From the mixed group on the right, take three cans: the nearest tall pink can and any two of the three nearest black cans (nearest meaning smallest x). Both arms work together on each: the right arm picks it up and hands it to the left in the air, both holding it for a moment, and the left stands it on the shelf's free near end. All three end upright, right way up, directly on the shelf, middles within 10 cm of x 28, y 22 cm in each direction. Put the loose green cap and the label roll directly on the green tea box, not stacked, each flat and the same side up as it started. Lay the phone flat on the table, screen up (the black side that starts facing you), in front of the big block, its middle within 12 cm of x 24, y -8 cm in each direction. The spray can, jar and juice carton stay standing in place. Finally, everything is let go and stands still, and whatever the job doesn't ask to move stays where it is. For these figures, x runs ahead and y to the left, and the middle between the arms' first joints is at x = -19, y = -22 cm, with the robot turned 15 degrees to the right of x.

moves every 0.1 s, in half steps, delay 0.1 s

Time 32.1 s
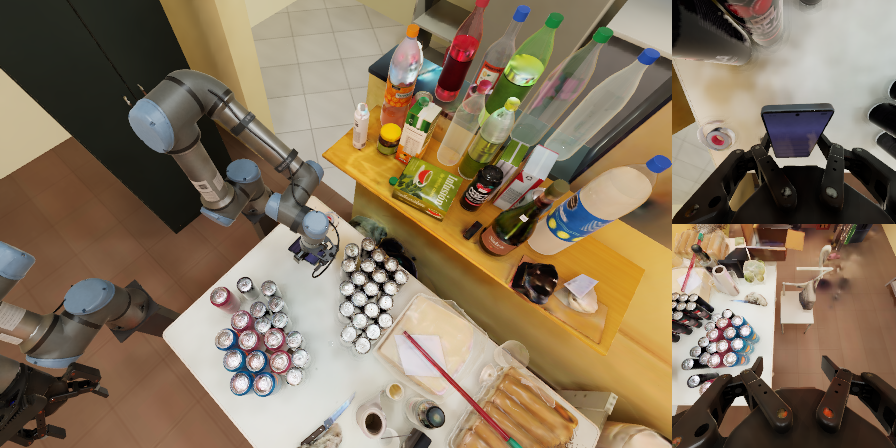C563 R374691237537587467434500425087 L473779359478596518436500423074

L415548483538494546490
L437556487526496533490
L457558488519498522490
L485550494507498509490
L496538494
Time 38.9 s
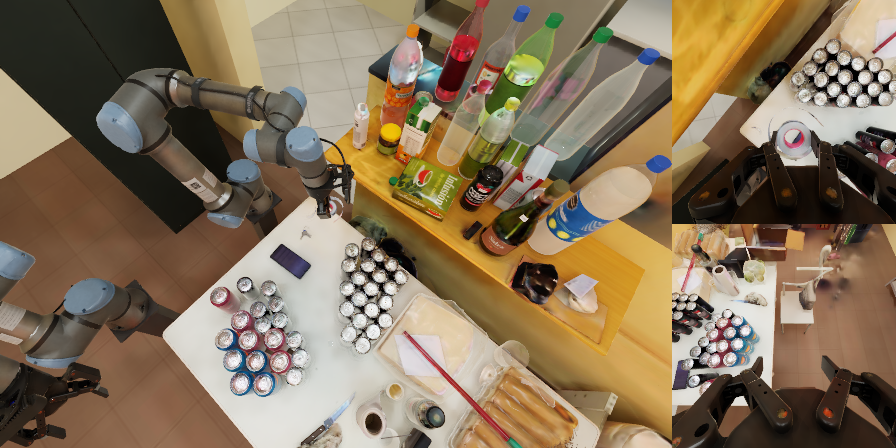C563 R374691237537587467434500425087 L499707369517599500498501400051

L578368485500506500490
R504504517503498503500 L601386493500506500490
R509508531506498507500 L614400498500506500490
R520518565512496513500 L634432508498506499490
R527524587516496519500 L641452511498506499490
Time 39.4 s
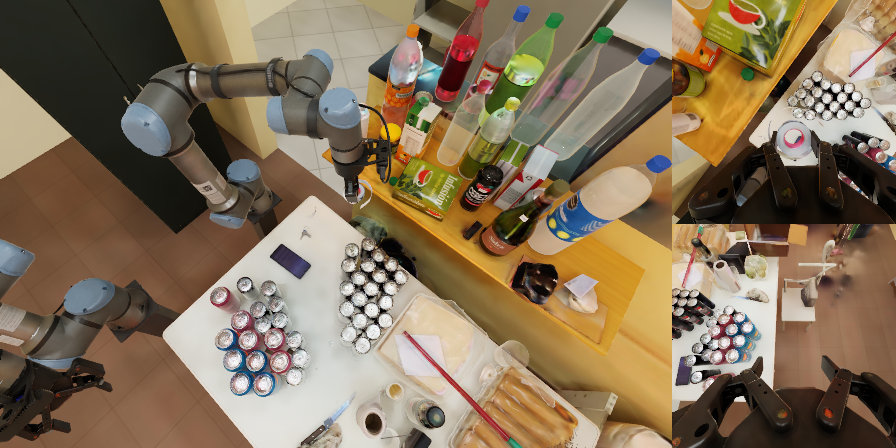C563 R375692242533590471435500424087 L522682368517599499493501400051

R534530613521492525500 L651480519500506500490
R535532622522492527500 L652490521501506498490
R539534628522490527500 L653500524
R538536630522492527500 L652500523501504498490
R539534624520492527500 L640508519500504500490
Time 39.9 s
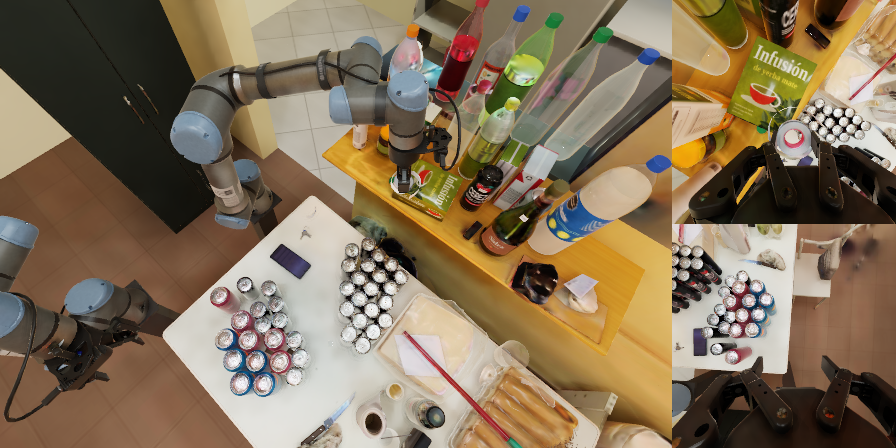C563 R383700269516598488440500420087 L555680372518598499489501401051

R534532618520494527500 L628518518500506500490
R529526599517494522500 L592532511
R524522584514494518500 L564540507
R517516558510496512500 L530540501
R514510542507498511500 L519538501
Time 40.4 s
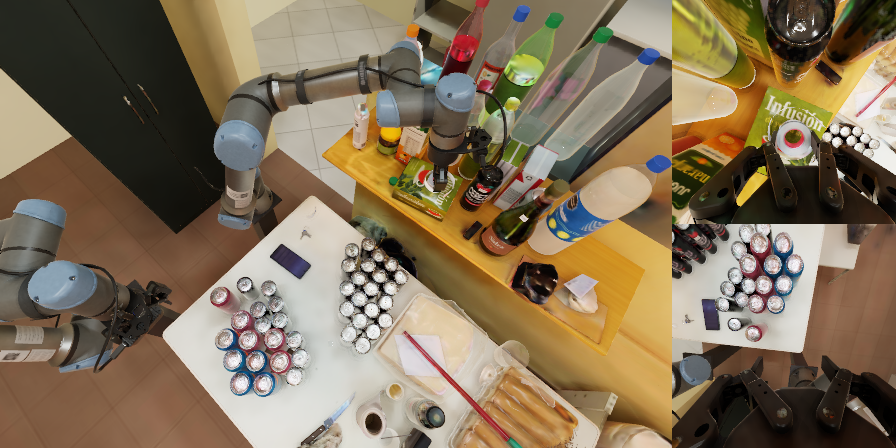C563 R389705291499600501444500417087 L575686375518598498486501401051

R506504519502500505500 L506522500
R503502510 L504510500
L500504500
hold
hold
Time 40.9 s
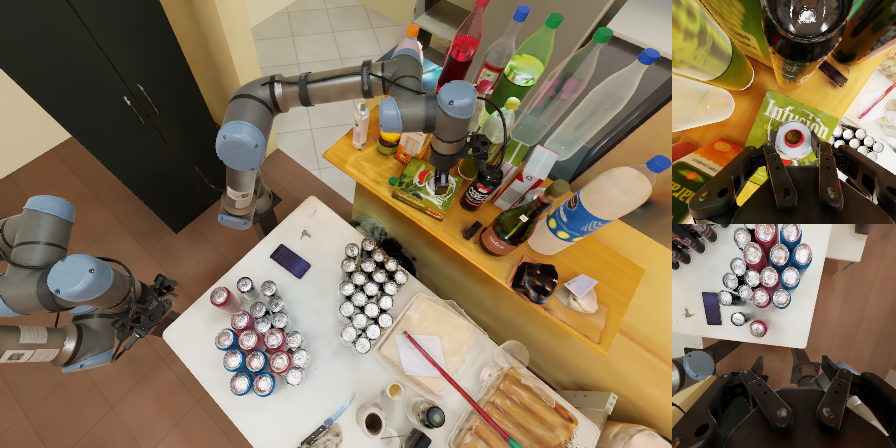C563 R390706293497600502444500417087 L576689375518598498486501401051

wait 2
R512514509500496500500 L500500500500500500516
R521528519501490498500 L500500500500500500516
R541560539501482498500 L500482500500500500516
R553580552499476497500 L500466500500500500511
R562606562498472499500 L470452512500510496480
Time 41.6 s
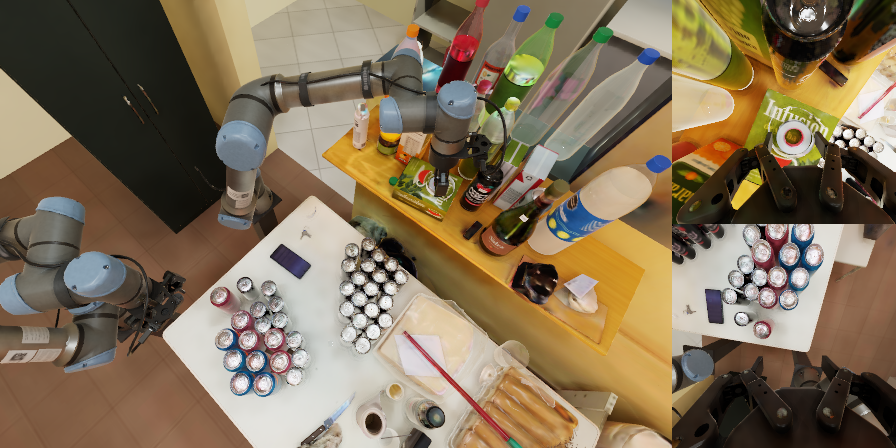C563 R396715299498600502451501413087 L576687375517598498486501401067

R562614562497472497500 L441454525498520493480
R551624558499476497500 L400470543496534488481
R543624555499480497500 L385486549495538485500
R526612540500486500500 L371502554494542483500
R517598530500492500500 L371502552494542483500
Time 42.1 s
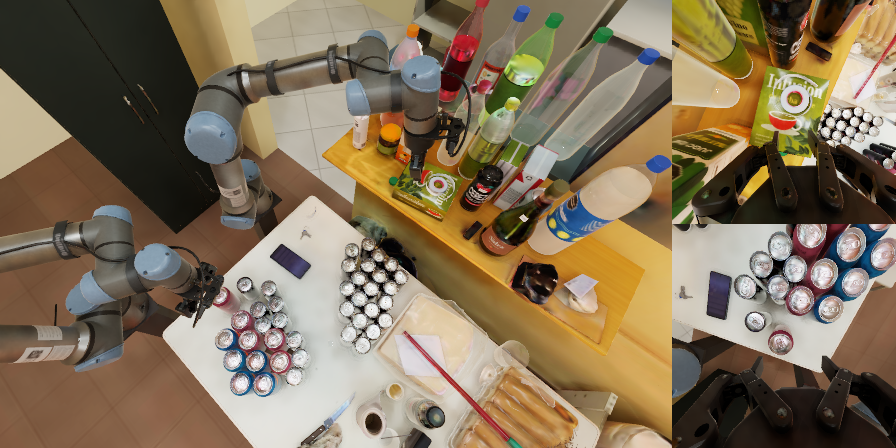C563 R407741312500600500468500405087 L555681383525596490464500407047

R503568516 L403532547495536485500
R499552513 L438558541495530490500
R498524506 L489578524498516495500
R499512502 L512572513499506497500
L525556503
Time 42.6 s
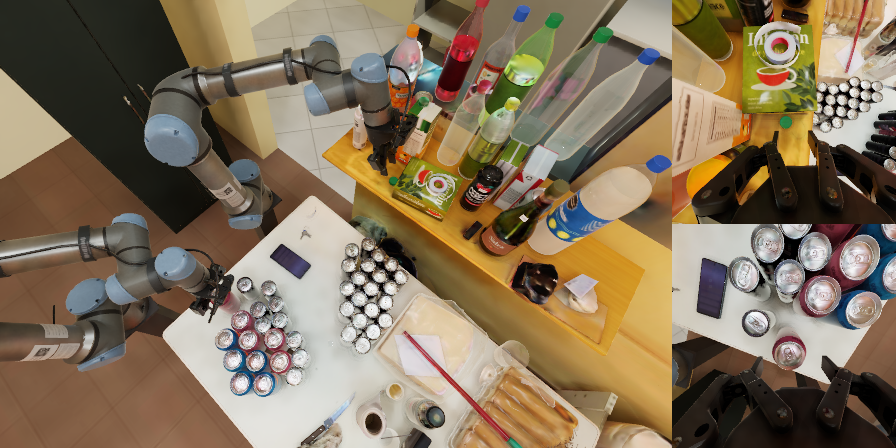C563 R407751314500600500469501405087 L543693391529594482446501416047

L518542505
L509522504
L504510501
hold
hold
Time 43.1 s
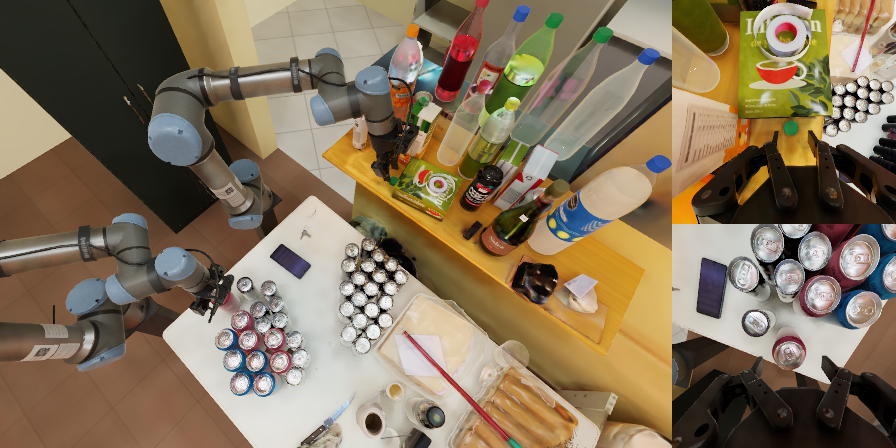C563 R407751314500600501469501405087 L546698391529594482446501416047

hold
R500516500 L503510499502500505500
R501530503 L503518497505498510500
R500550504 L507524494508496514500
R500556504 L507522494508496514500
R499550504 L508520495508498512500
R499538504 L507518494507498511500
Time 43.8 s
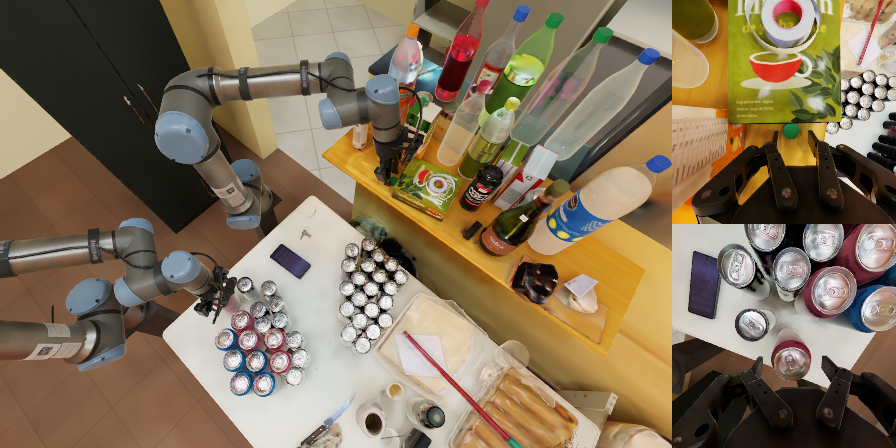C563 R408761314500600501469501405087 L546704390520597487448500415047

R499518502 L506508496504498506500
R499510502
L502496501
L502496501
L502496501
hold
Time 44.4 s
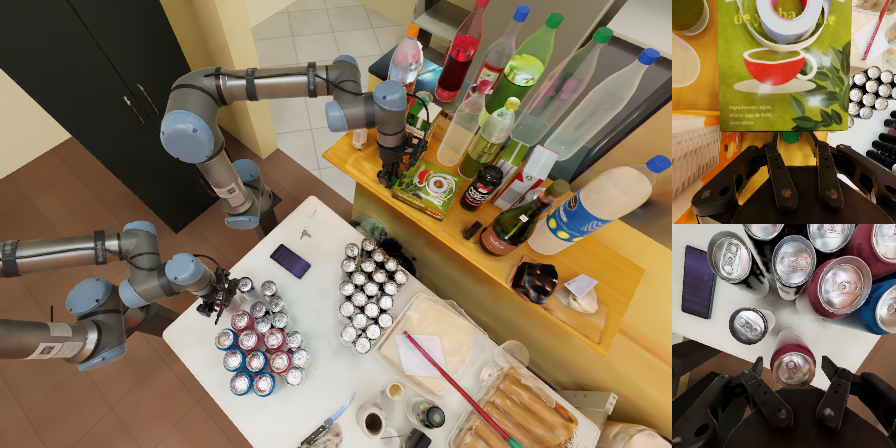C563 R408763315500600501469501405087 L547705390518598489449500414047

hold
hold
hold
R500500500500500500460 L500500500500500500460
R500500500500500500460 L500500500500500500460
R500500500500500500460 L500502500500500500460
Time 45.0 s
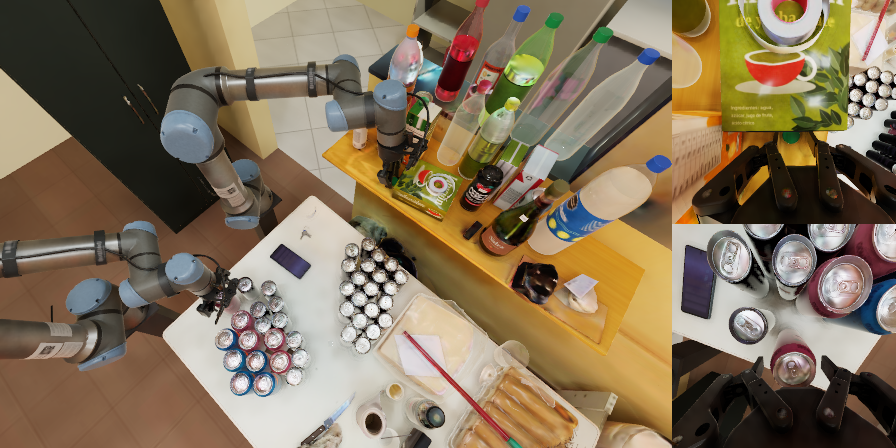C563 R407763315500600501469501405068 L547705390518598489449500414030

R500500500500500500460 L500502500500500500470
R498482499500500500460 L497486503500500500473
R498464499500500500460 L494470504500500500473
R500422500500500500460 L486432508500500500473
R504394501 L484408509
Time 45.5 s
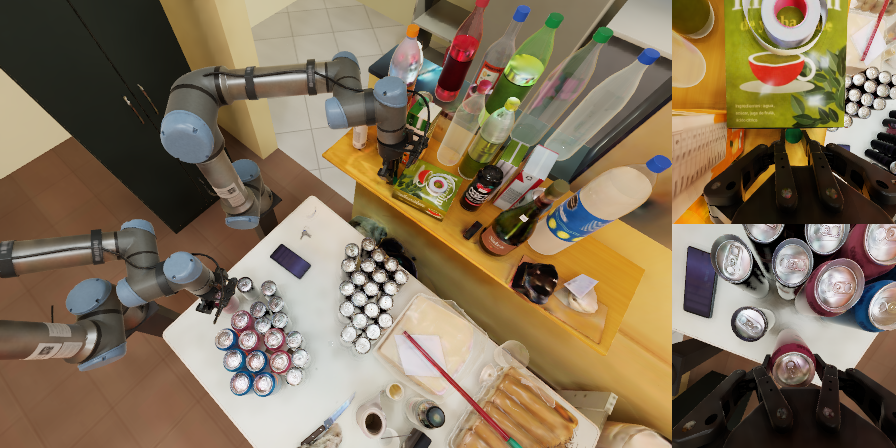C563 R407758315499600500469500405066 L546701391518598489449500414027

R504364501 L494392493
R502358501 L509394476
R500356500 L536436445
R500362500 L552478430
R500382500 L551522434
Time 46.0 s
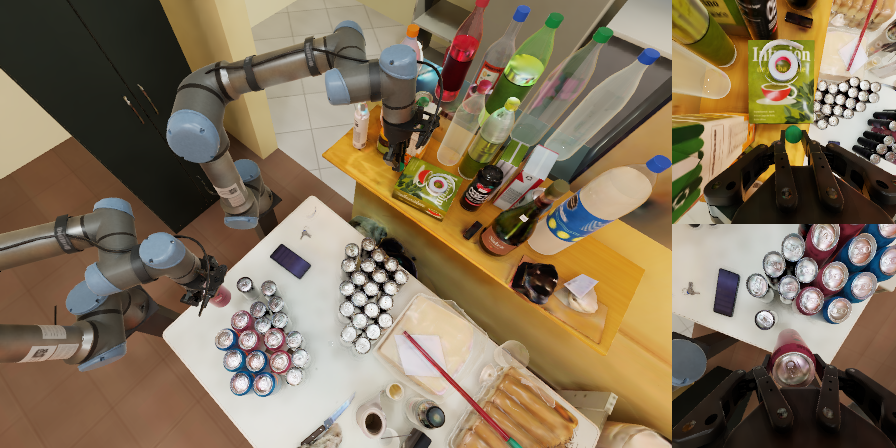C563 R407728315499600500469500405066 L550683384518598489449500414027

R500398500 L539532453
R500430500 L521536478
R500448500 L511536489
R500476500 L501522498
R500488500 L499512497
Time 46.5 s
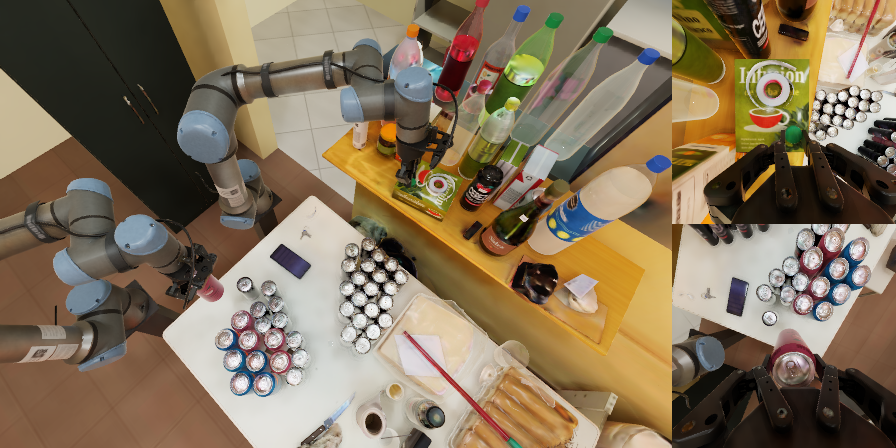C563 R407712315500600500469500405066 L556688378518598489449500414027

L498504499
hold
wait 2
R522498500 L498502499502500501523
R542498501500504500490 L498502499500500500523
R591498502500510500490 L494482500500500500523
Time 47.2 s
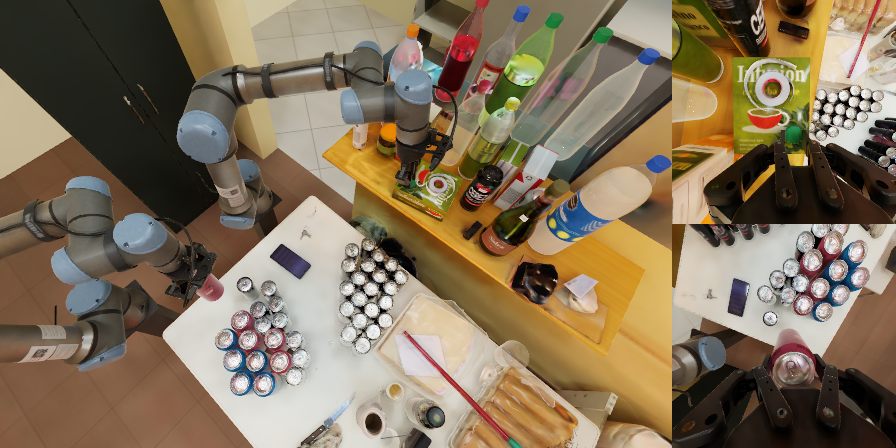C563 R411712315500600500468500405066 L555689378518598490449501414034

R619498502500516500490 L490462503498500499515
R649498501500518500490 L450450492493502489540
R653500502500518500490 L416452479489502479537
R659500503500518500490 L377482462480502467537
R659500503500518500490 L370508453478502462524
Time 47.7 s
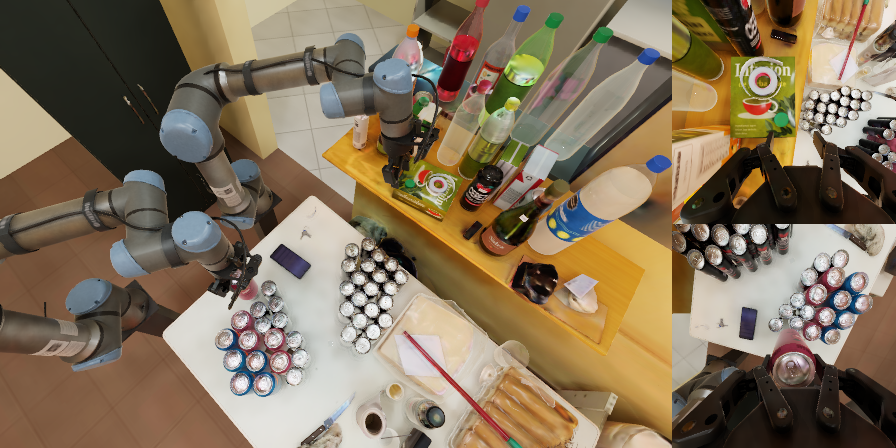C563 R441711315500600501457500410066 L543681375528595483448500415075

R660500501500518500490 L366544447475502458512
R658500502499518502490 L372556447476502457500
R654500501499518502490 L384574445473502458500
R651500502500518500490 L391580444473502458500
R632502501500516500490 L400584432474502462500
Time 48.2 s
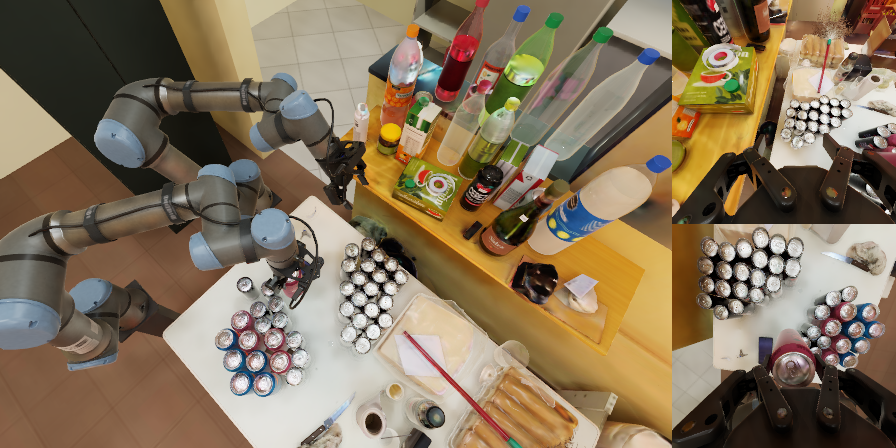C563 R477710316500600500445500417066 L515695363556575465447500415087

R614504503500514500490 L403582423476504463500
R579504500499510502490 L411578408478506468500
R556504500500508500490 L414574401480508469500
R524502498 L423568392482508474500
R511502500 L430566390483508477500
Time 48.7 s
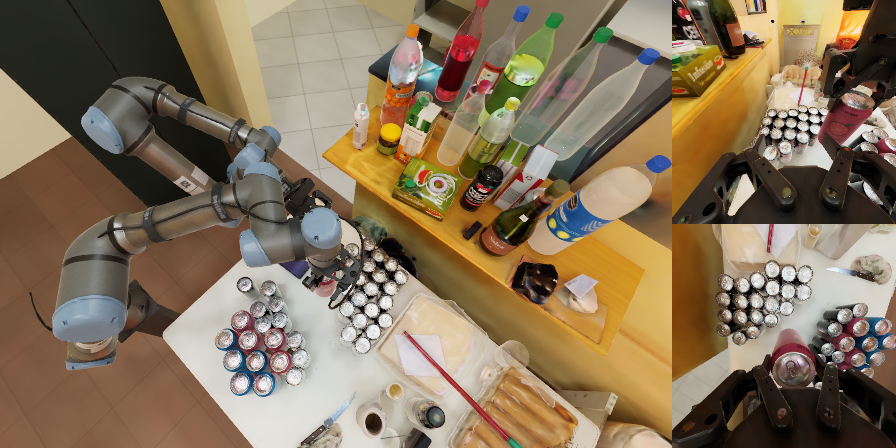C563 R495710316500600501438501421066 L495712342571551451443500418087

L445556402487508482500
L452548418489508485500
L466532442493506491500
L475524458494504493500
L490510481
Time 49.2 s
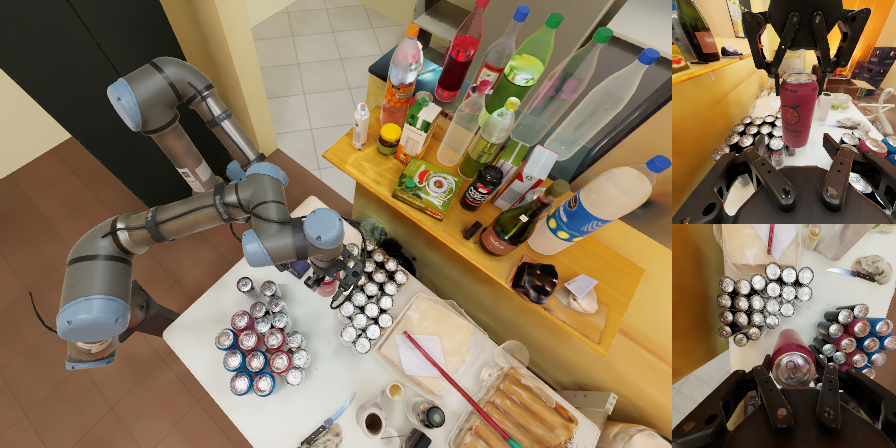C563 R495710316500600501438500421066 L485722325573539443439500421087

L497504492
hold
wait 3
L516500487
L531500475
L555498457
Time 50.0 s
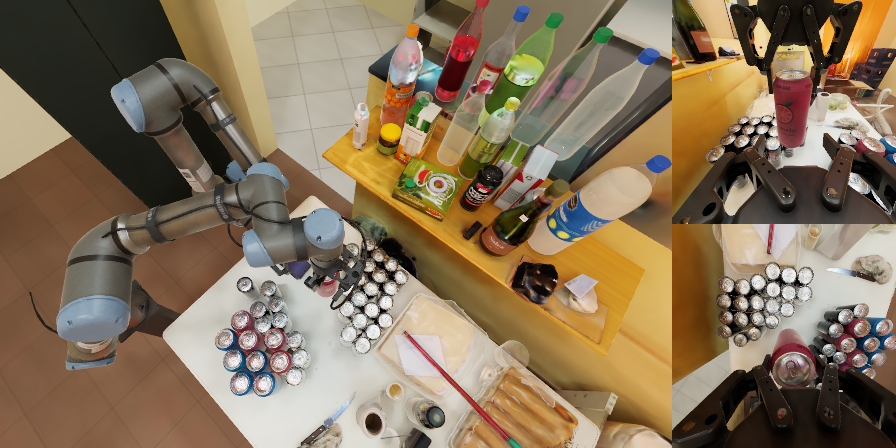C563 R495711316500600501438500421066 L486723323573538443439500421087

L564496449
L558496455
L542496467
L522494483499500497460
L512494490499500497460
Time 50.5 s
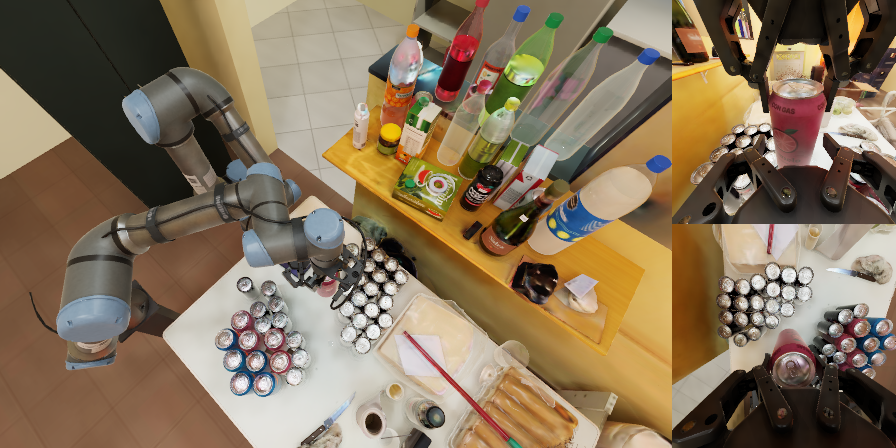C563 R495711316500600501438500421066 L497723315573538443439500421086

L503494497498500499460
L501496498500500500460
L503496499500498500460
R500498500 L503494499500498500460
L504494500500500500460
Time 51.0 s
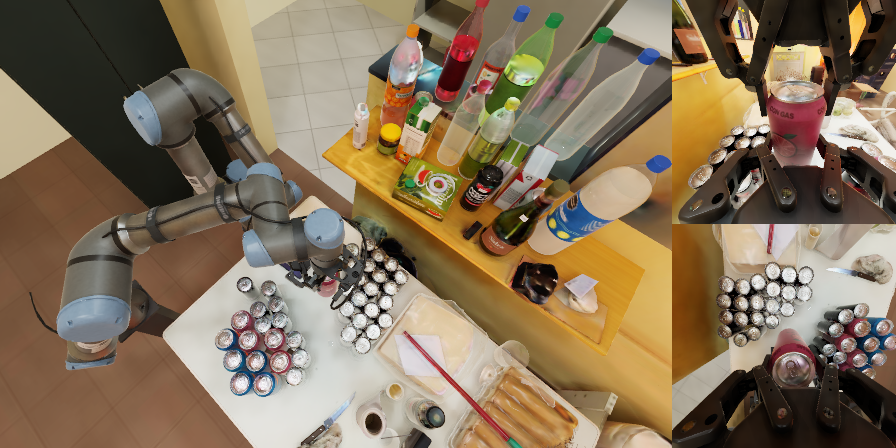C563 R495711316500600501438500421066 L497723314573538443439500421066

L503494499
L502496501
R498500499
hold
L502496501
R498500499499498502522
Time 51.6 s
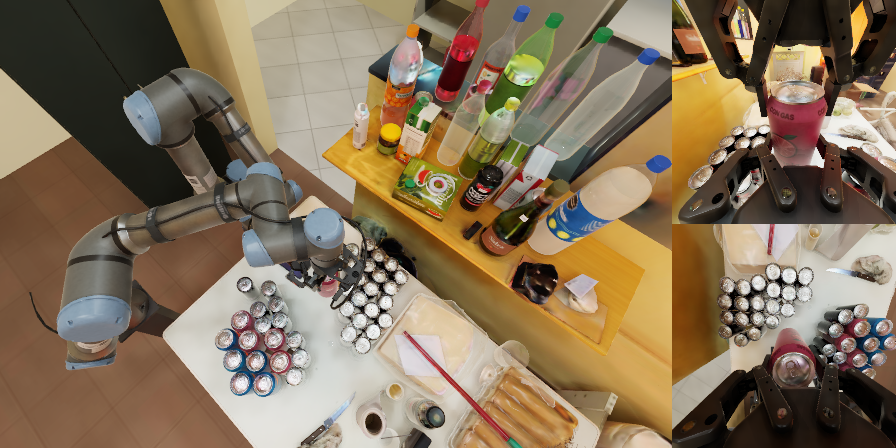C563 R495710316500600501438501421066 L497722314573538443438500421066

R498500499499498502522
R498480499499500502522
R502462501500500500514
R479442481
R459442461
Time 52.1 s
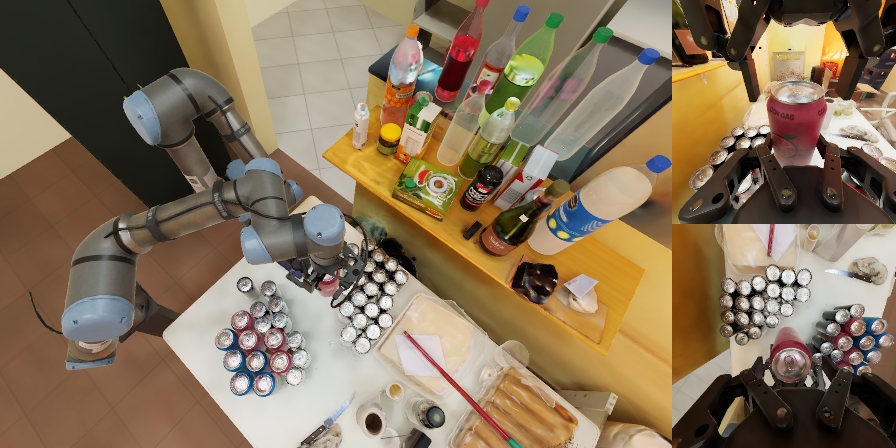C563 R494705316499600500439500421088 L497722315573538443439500421066

R423470428 L504484512500494500490
R405496413 L510470525500488500490
R384528411 L522440555498476499490
R380532422 L531420576498470499490
R375552457499500497489 L540400597498462499490
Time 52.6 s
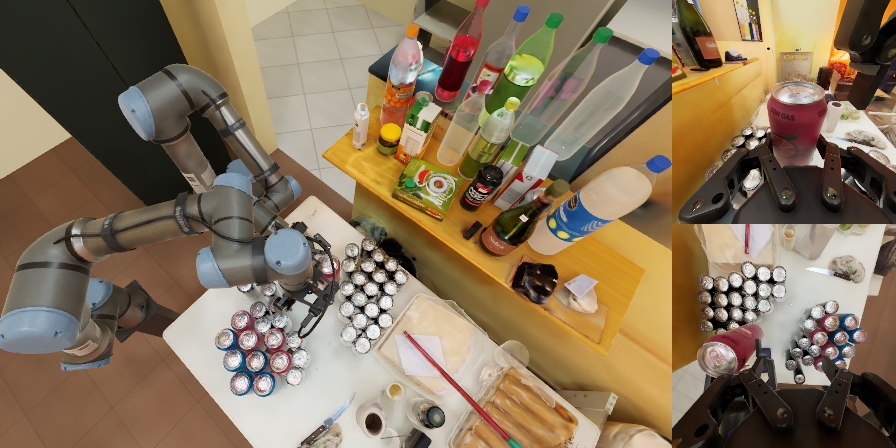C563 R473705299499600500439500421088 L500713323579538452448500414066

R373558484499500497489 L543396602500460500490
R382570530498500499490 L545398607500456500490
R391572557 L547402612500456500490
R402578578 L552412616500456500490
R405578582 L556420622500456500490
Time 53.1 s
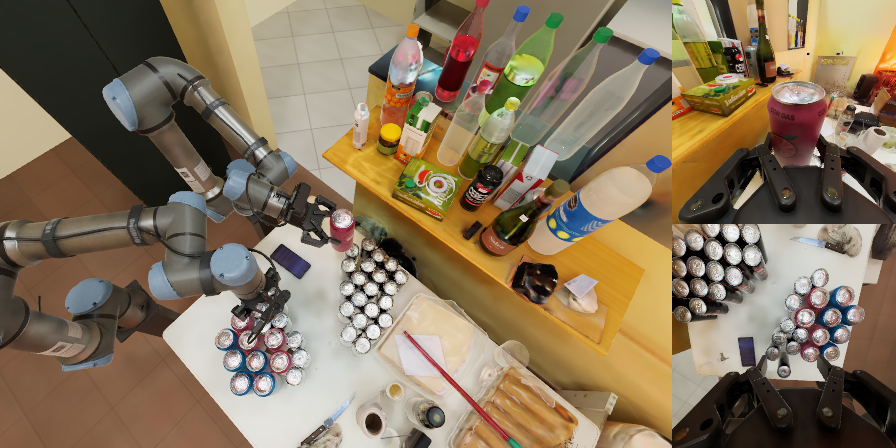C563 R447721304499600499438499421077 L511691347591538481479500402066

R412586580 L563438627500454500490
R415592579 L568448631500454500490
R428602571 L574472633500454500490
R437604566 L576486633500456500490
R459598546 L579502630500458500490
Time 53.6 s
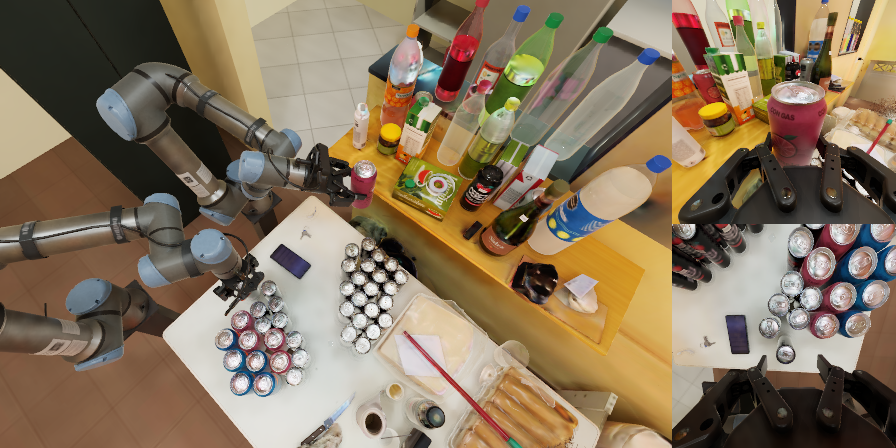C563 R429743321499600499438499421077 L526681376592538513514500401066

R472588534 L578504626500460500490
R490564520 L568510607500468500490
R495550513 L558512590500474500490
R500524506 L541514561500486500490
R499512502 L532514540500492500490
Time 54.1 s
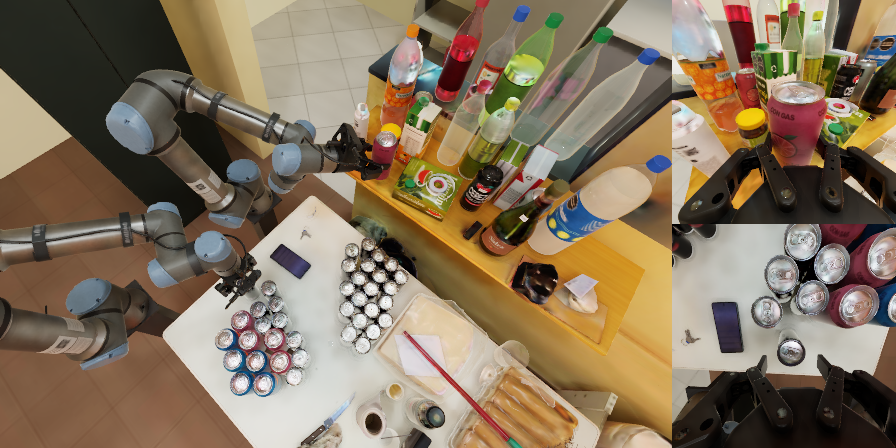C563 R425757325500600499438499421077 L541683399586538535538500407066

L515510516
L508510507
L500506500
L500506500
L500506500
L500506500
L500506500
L500504500
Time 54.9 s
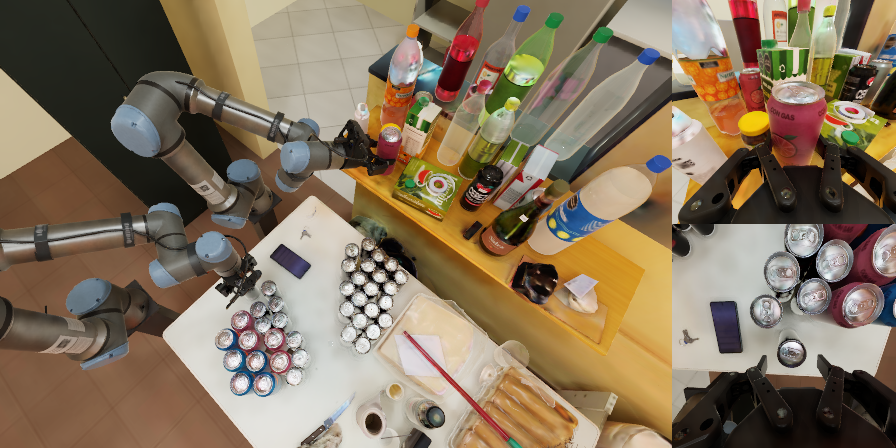C563 R425757326500600499438499421077 L543684401586538536538500408066

hold
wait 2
R500514500 L500508500
R501530498 L500514500
R501550498 L500520500
R501556496 L500518500
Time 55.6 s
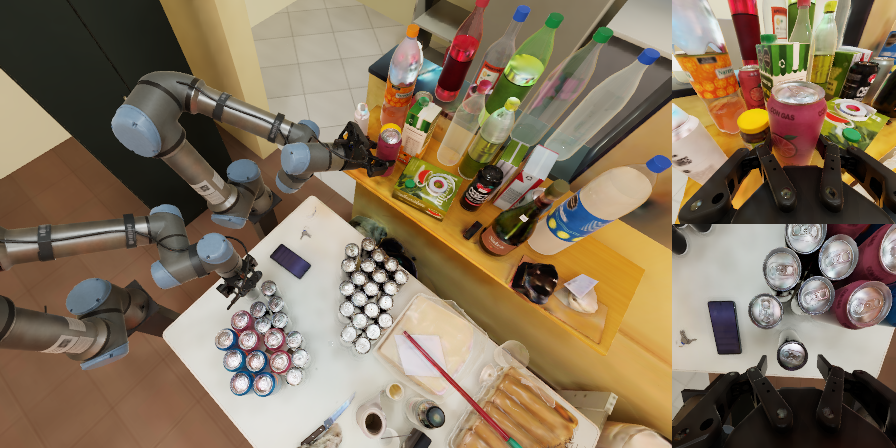C563 R425761326500600499439499421077 L543686401586538536538500408066

R501550496 L500512500
R500538496
R499520497
R498508499
hold
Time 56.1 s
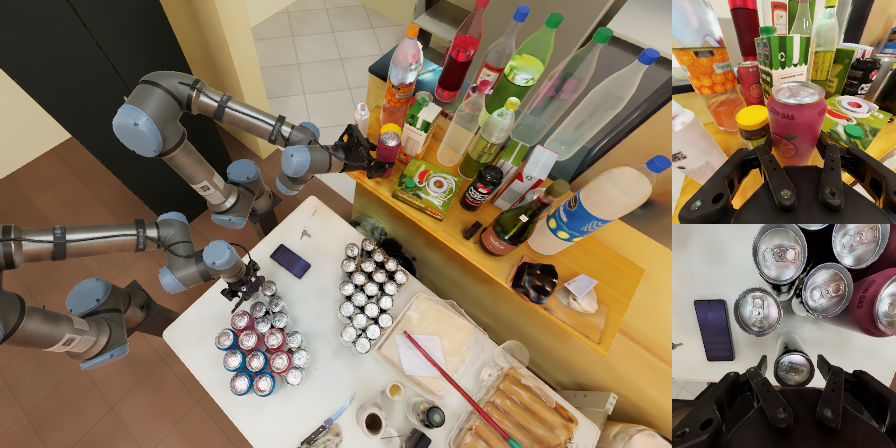C563 R425769325500600499439499421077 L543687401586538536538500408066

hold
R500500500503500499460 L500500500500502500515
R500500500503500499460 L500500500500502500515
R500500500502500501460 L500500500500500500515
R500500500500500500460 L500500500500500500511
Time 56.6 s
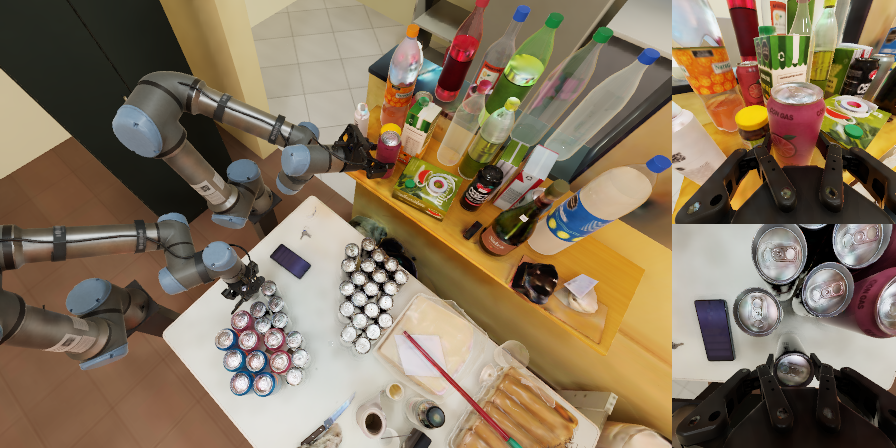C563 R425769325500600500439500421053 L543687401586538535538500407081

R500480500500500500460 L486498492500498500500
R500462500500500500460 L473494486
R500416500500500500460 L442494467500496500507
R502388501 L425496456500496500507
R502358501 L409514436500512500506
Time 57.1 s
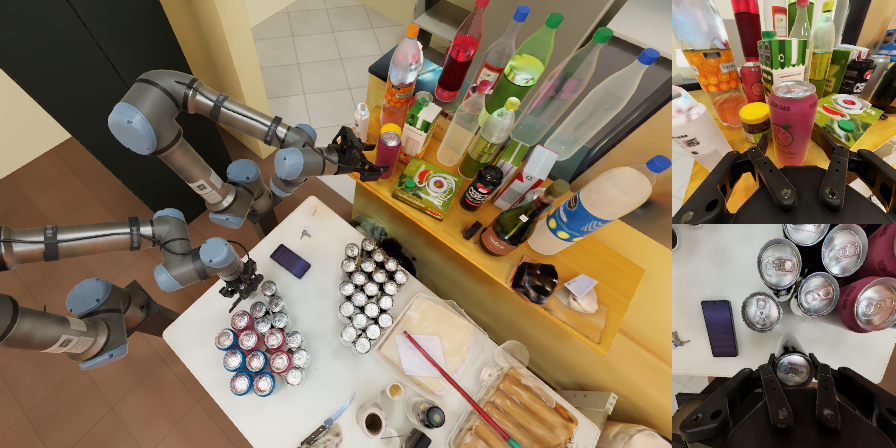C563 R425757325499600500439500421053 L534686396585538537540500408087

R502352501 L406532426500530500500
R504348500 L408550416500546500500
R508348497 L410550415500550500500
R543372476 L416554411500552500500
R577394454 L418552407500552500500
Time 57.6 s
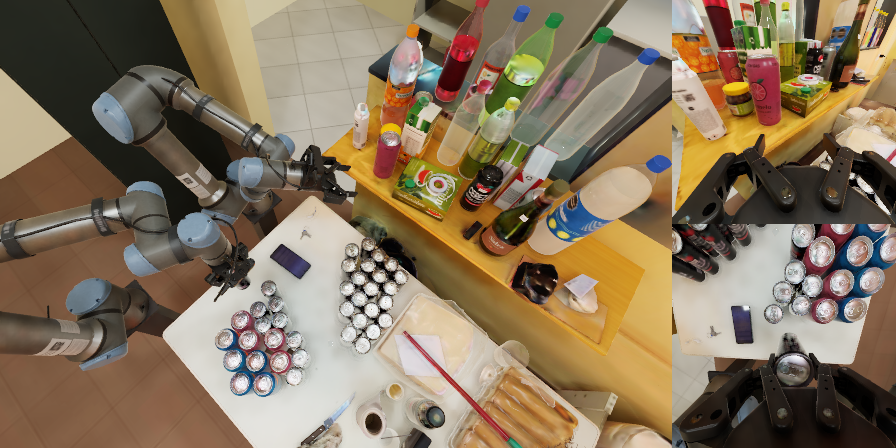C563 R427724324500600500439500421053 L514695379592537509510500400087

R615436434 L424554401500550500500
R623458429 L428552398500548500500
R633478431 L433554393500544500500
R634482435 L437552390500544500500
R641486455 L444554387500542500500
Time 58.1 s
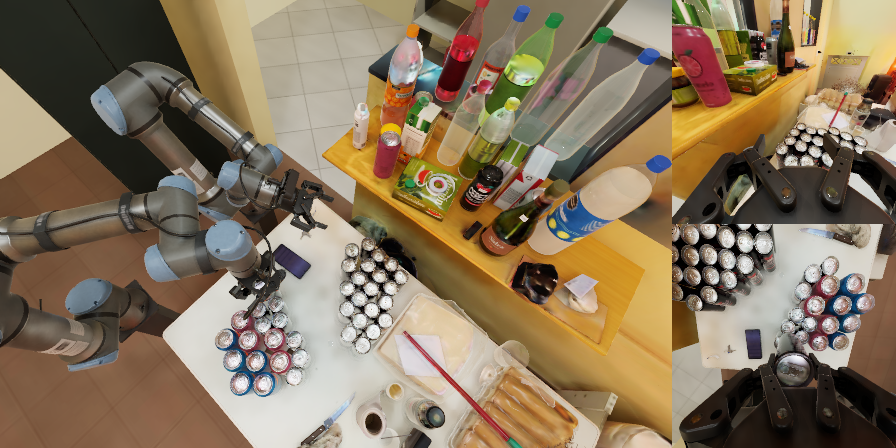C563 R455714309500600500439500421053 L498707355589537475473500404087

R644488469 L447552386500542500500
R644490503 L452550390502538501500
R638492525 L454546397502536501500
R613496545 L462538415502530501500
R592498550 L467532428500526500500
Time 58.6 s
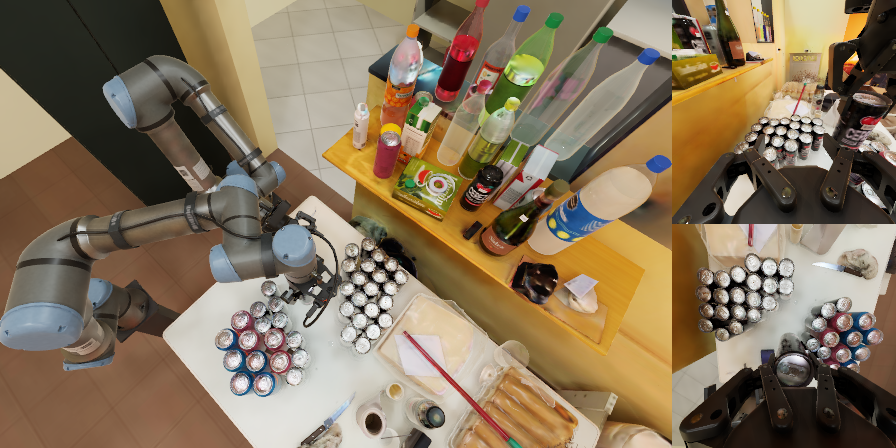C563 R486711310500600500439500421053 L488717331578537450446500416087

R556500543 L478524451500518500500
R543500533 L484518464500512500500
R517502517 L491508484
R510502508 L497504492
hold
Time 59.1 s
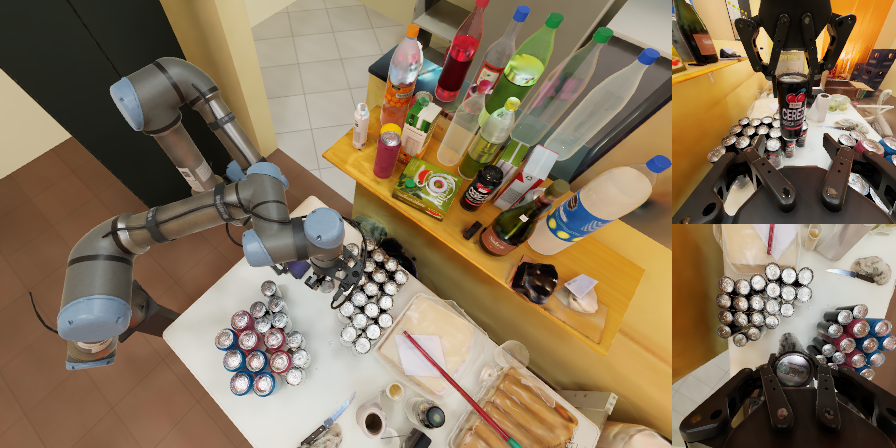C563 R495711316500600500439500421053 L484721324573538443439500421087

hold
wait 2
L516498487500500500490
L531496473500500500490
L552498458500500500491
L562498451
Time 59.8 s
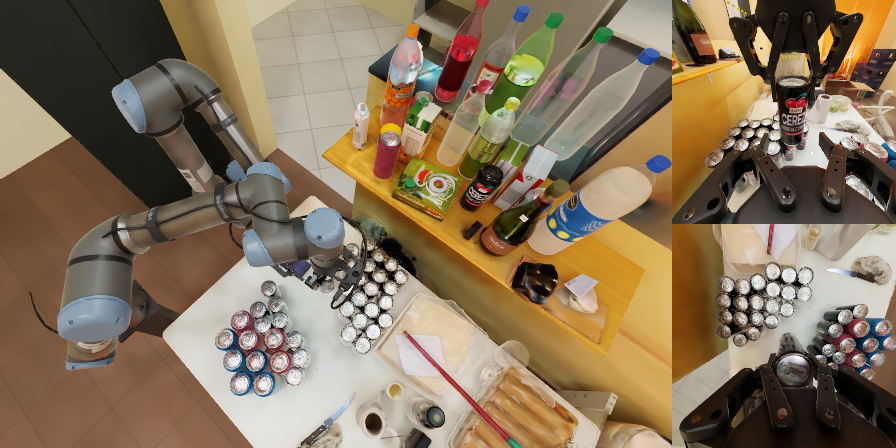C563 R495711316500600500439500421053 L489720321573538443439500421077

L555500457
L540500468
L518500486500500500460
L509498493498500499460
L500498500498500499460
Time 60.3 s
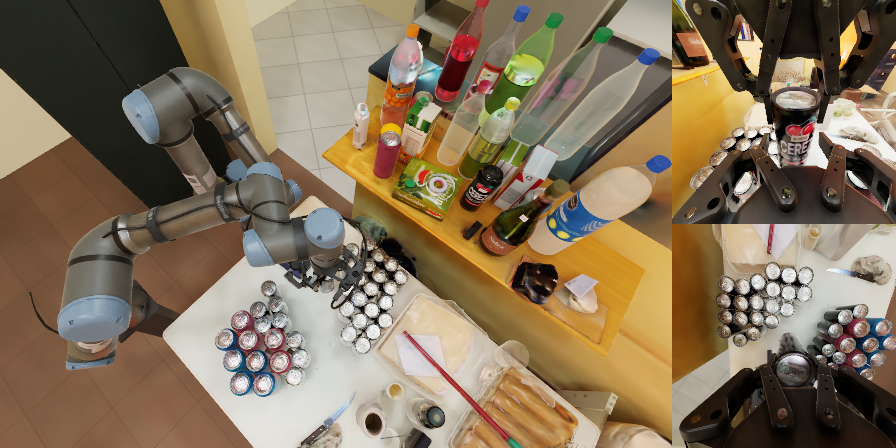C563 R495711316500600500439500421053 L497721314573538443439500421061

L500498500500500500460
L500500500500500500460
L500500500500500500460
R500498500 L500498500500500500460
hold
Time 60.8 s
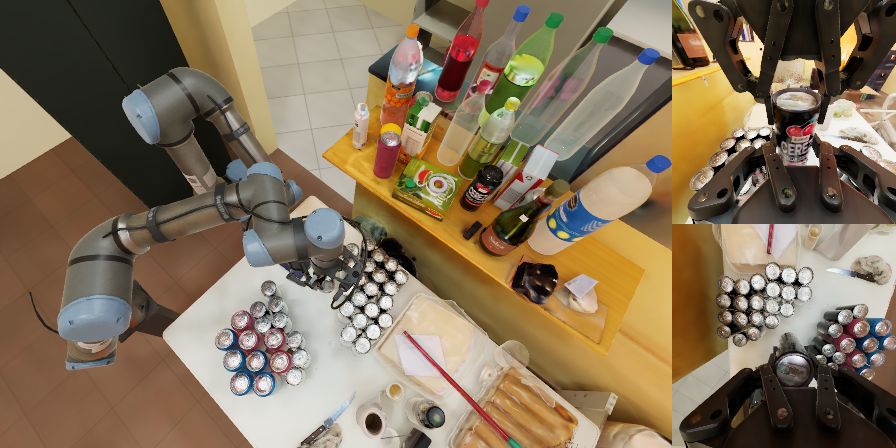C563 R495711316500600500439500421053 L497720314574537443439500421053

hold
hold
hold
L501498498
R500498500500500500535
R500498500500500500535
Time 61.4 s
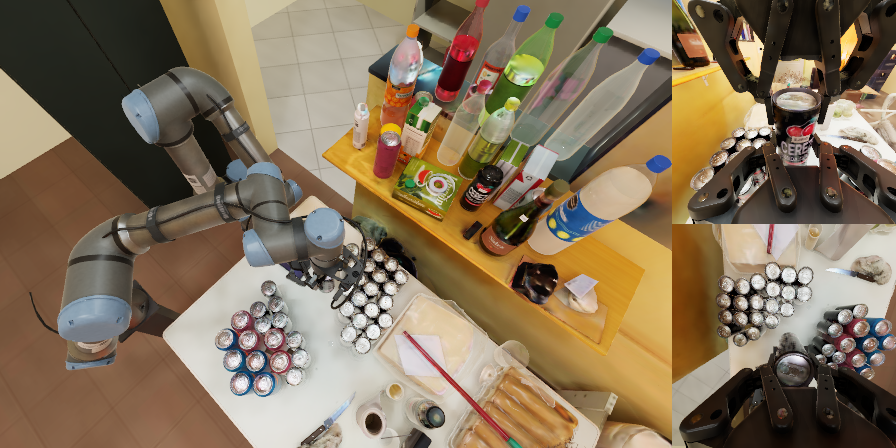C563 R495710316500600500439500421053 L497720314573537443439500421053

R500480500500500500535
R500462500500500500525
R477444481500500500512
R457440462
R421470427 L503488516500496500490
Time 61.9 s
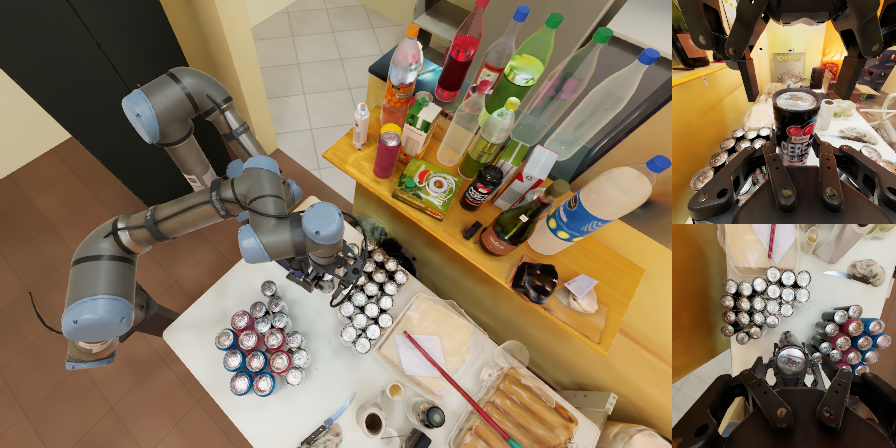C563 R492703314500600500439500421088 L497720314573537443439500421053

R404496410 L505476532500492500490
R384532407500504500500 L509448566500482500490
R381538419501508498500 L512436588500474500490
R385564460500518500489 L514418610500468500490
R391580495501528498489 L516416615500466500490
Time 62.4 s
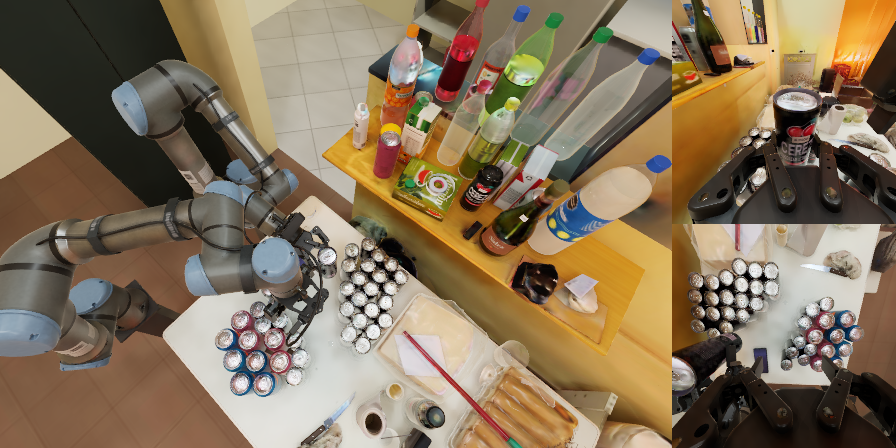C563 R468708296500600500435500424087 L499709328581538454451500413053

R411596548500536500490 L520412623500464500490
R426598570500538500500 L523414624498462499490
R445604588500536500500 L528422630498462499490
R448608585500534500500 L529428631498462499490
R456614575500528500500 L536444638500462500490
